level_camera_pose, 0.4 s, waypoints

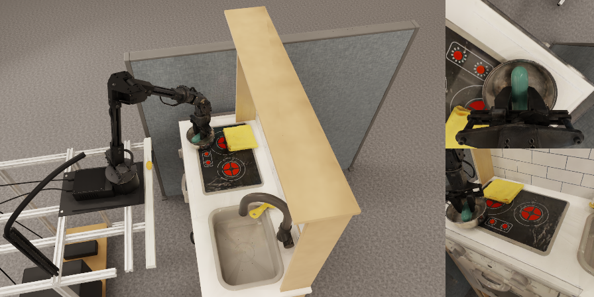R -83 907 782, -3 100 -2, -71 0 70, 22. Camera 942, -1 78 62, 100 1 0
R479727446497600498429500570022

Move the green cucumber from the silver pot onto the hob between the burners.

R480719446498600499429500570010
